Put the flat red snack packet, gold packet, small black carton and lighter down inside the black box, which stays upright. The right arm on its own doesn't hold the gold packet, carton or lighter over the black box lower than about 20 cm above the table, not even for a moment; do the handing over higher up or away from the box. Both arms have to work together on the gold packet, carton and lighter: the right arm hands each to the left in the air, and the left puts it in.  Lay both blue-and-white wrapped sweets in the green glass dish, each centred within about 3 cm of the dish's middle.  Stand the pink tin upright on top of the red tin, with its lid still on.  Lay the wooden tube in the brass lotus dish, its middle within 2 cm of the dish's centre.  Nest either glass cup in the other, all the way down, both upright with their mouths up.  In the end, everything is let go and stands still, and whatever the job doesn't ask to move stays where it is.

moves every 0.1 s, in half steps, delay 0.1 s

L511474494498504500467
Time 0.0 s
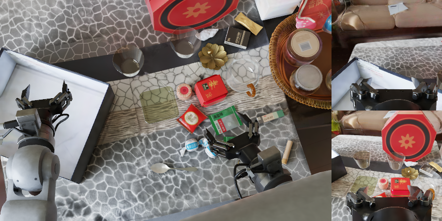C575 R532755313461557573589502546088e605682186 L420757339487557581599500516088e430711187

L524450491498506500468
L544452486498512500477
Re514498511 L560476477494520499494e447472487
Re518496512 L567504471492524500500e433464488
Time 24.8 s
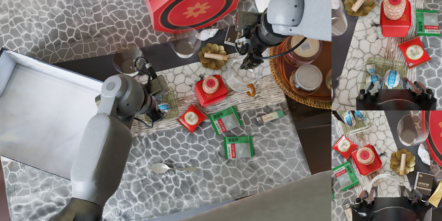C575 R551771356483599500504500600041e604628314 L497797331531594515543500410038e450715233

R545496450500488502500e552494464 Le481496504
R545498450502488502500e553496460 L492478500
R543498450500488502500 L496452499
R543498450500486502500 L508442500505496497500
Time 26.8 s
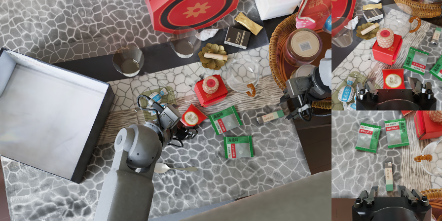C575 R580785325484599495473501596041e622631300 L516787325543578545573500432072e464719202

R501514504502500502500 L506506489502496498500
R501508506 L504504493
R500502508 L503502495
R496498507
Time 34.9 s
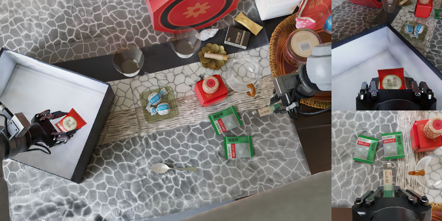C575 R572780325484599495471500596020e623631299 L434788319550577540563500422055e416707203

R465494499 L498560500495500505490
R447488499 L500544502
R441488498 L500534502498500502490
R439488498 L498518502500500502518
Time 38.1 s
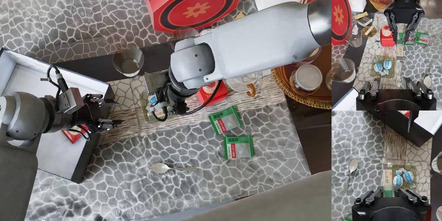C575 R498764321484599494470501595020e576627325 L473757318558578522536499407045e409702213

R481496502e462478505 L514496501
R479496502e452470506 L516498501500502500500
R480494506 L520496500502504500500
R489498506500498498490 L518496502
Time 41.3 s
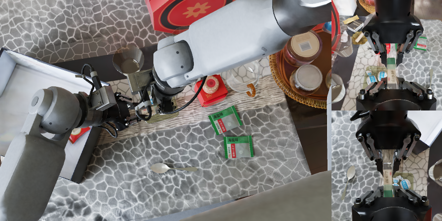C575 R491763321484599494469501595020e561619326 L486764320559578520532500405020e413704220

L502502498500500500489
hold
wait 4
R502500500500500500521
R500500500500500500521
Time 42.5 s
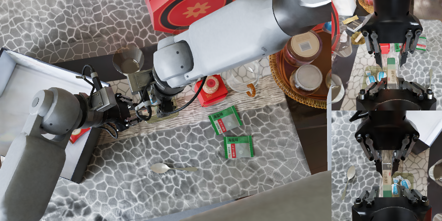C575 R491763321484599494469501595039e562618326 L487764320559578520532500405020e413704219

hold
R515478505
R529458510
R541462527502514502500 L472500507500496500490
R547478532500526502500e541468490 L445502511500492500490
R550496535500534502540e532480492 L424506511500490502490
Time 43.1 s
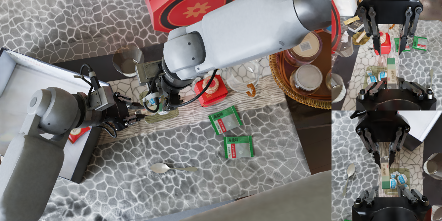C575 R498757325483598495478501598039e569614325 L482764322559578521534500406020e412703219

R543502539502534502540 L425506509498490500490
R544512535500536502539 L425504509498490500490
R540516535500536502520 L423506509498490502490
R538518536500536502509e521506496 L425504509500490500490
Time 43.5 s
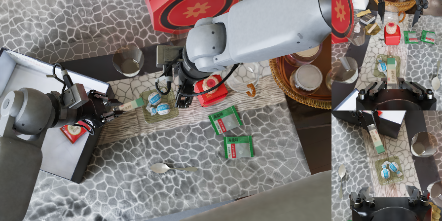C575 R506758333480598501504500600086e576613323 L468765324557578525540500408020e408701216

R535516538500536502500e515502497 L427504510500490500490
R539516541502536500500 L423506509498490502490
R539516541502538502500 L425504509498490500490
R538516536502536502500 L424502513500490500490
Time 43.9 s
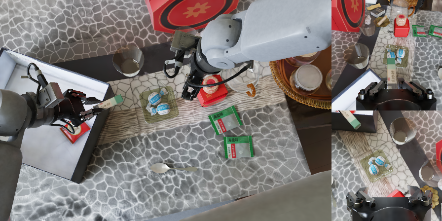C575 R512761340479598506530500595088e581615322 L454765326555578528546500411020e405699215

R535514540502536502500e519510496 L422502513500490500490
R533516537502536502500e515510497 L424502511498490500490
R539518539502536500500 L422500511498490502490
R541518537502538500500 L424502511500490502490
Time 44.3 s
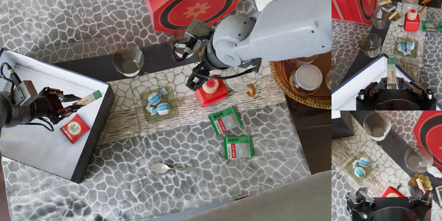C575 R519764348480597513554500584088e586619321 L440766328553578532551500414020e402696214

R537516538502538502500 L424504513500490500490
R535516538502536502500 L429520510500490500490
R537516538504536503500 L432530511500490500490
R535514538504536503500 L452550506498490500490
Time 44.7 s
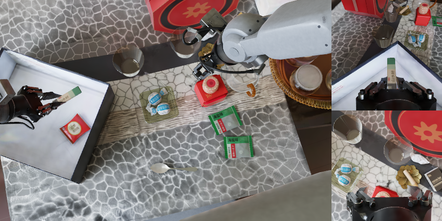C575 R525766355482597518572500569088e590622321 L428768330551578535556500417020e401695215

R538516536502536500500 L468560506498492500490
R537516540502536500500 L487570502498494500490
R537516540504538501500 L492572498
R539516539504538501500e520532492 L498572498498496500490
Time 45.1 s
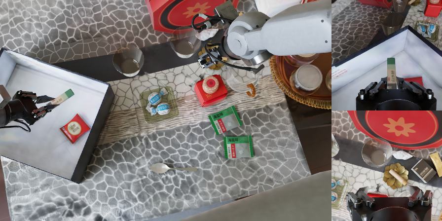C575 R532769362487596524588500548088e593626320 L422780332550578537560500420020e404697218

R536516536502536500500e520532492 L498572498
R537516538502536500500 L498564498500496500490
R537516540504536501500 L498556498
R541516539504538499500 L497542495
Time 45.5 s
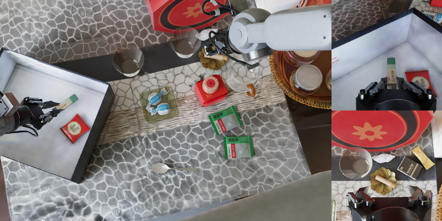C575 R539772370493596528597500524088e595632319 L422793332549578539561501421020e408700221

R541516537504538499500 L498532498498498500490
R535518538504536501500 L496514501498498500517
R533522537502536500500 L500504502500498500517
R532528535502534498500e499548496 L500498502500500500513
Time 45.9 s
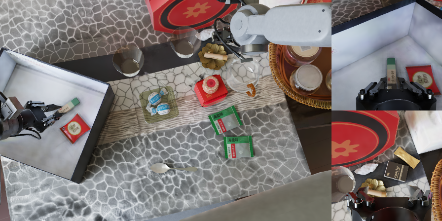C575 R546776377501595531600500497088e595637319 L422799331549578539562500422027e410701223

R527528530504528499500e502554492
R523526519502522498500
R518524514500516498500
R504522509502510500500
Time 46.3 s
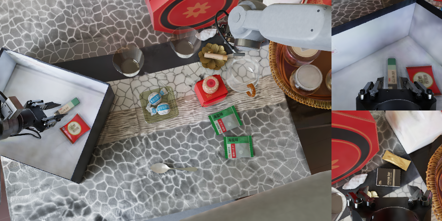C575 R551781383508594532597499477088e594646318 L422798331549578539562500422034e410701223

R505522505500508500500e506536491
R506520501e509538487
R505518503500506500500
R508516502500506498500
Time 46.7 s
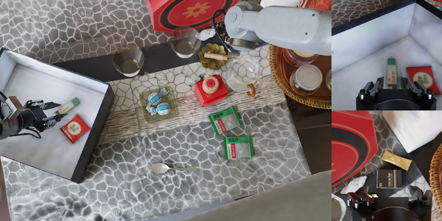C575 R551785384510594532596499474088e593651317 L422798331549578539562500422034e410701223

R504516503500506500500
R502512502e504524491
R504508503e508520491
R504504499
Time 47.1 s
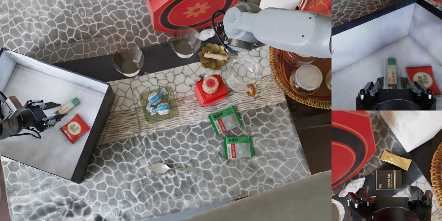C575 R551787384510594532596499471088e593654317 L422798331549578539562500422034e410701223

R506502499
R504500499
R504500499
R504500499
R504500499
R504500499
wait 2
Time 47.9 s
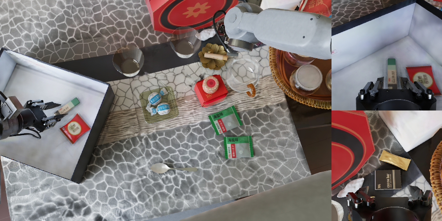C575 R552787384510594532596499471088e593655316 L422798331549578539562500422034e409701223

hold
R501526504 L498476500
R504552509 L498450500
R505552507 L498430502
R509536508e487538491 L502424500
R504526509e494532491 L502432500
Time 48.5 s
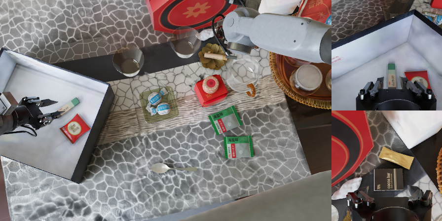C575 R552795385510594532596499471088e590660316 L422789331549579538563499422034e406699220

R502522502 L502432500
R499518504 L502430498
R499514504 L500432500
R500508502502500500467 L500432502
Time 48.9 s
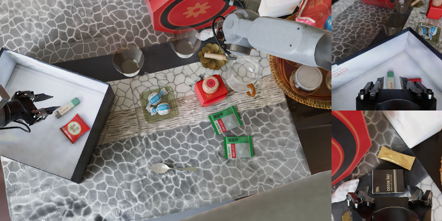C575 R553799386510594532596499471088e589664315 L422775331549579538563499422034e402696215

R498502502502500500467 L500428500
R498502500500500500476 L502448502
R496482499500500500486 L500476502
R493460496500500500486 L502496500
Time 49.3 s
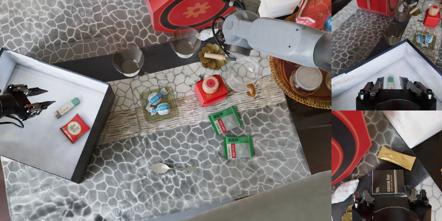C575 R553799386511594532596499471070e589664315 L422764331549578538562500422034e400694214

R488444500500500500486
R485448501e528484493
R485456501e526490493
R491468496
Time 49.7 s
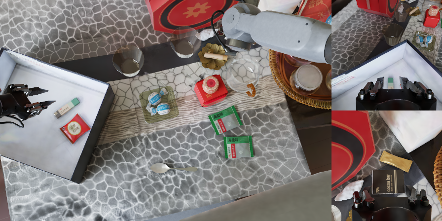C575 R552789386511594532596498471070e593660315 L422764331549578538562500422034e399694213

R493482496
R491482502
R496482501
R495480503
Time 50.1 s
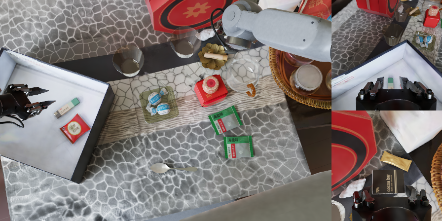C575 R551785385511594532596498471070e595658314 L422764331549578538562500422034e399694213

R494482501
R494482501
R496482501
R497484504
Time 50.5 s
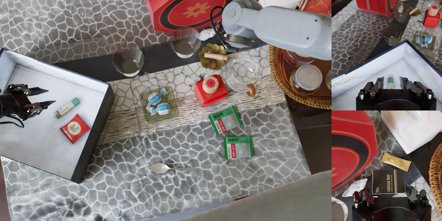C575 R550782385511594532596498471070e596657314 L422764331549578538562500422034e399694213

R497490504
R497496504
hold
hold
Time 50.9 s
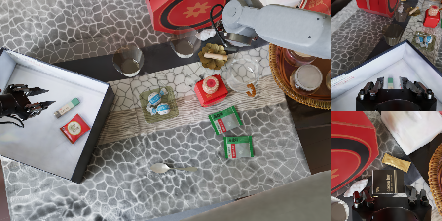C575 R550781385511594532596499471070e597655314 L422764331549578538562500422034e399694214

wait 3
R477492491502486500490
R457488479500470500490
R448488467498460502490 L519498508500508502540
R450488467500460502490 L538494514497516504540
R453486468500462500490 L554488523498522502540
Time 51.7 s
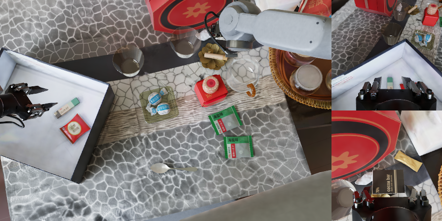C575 R541778381502594534600499495070e598653314 L425764332549580535558500419064e400693216

R448488465498462500490 L556488526500524502523
R450486467498462500490e507498495 L554490525499522504512
R451488468500462500490e509500496 L554490525499522504500e499482555
R448488467500464502490 L554488525499524504500e498478559
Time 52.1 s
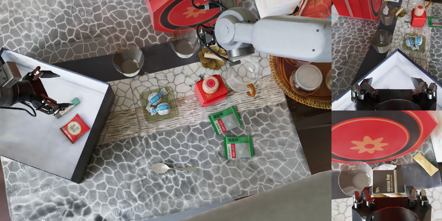C575 R532775376494594534598499519070e599651314 L435762336552581527546500411087e401693225

R448488465498462500490 L552490525497524504500
R449486469498462500490 L554490523497522504500
R448488467498462500490 L554490523499522504500
R450488467500462500490 L554490523499522504500e506474558
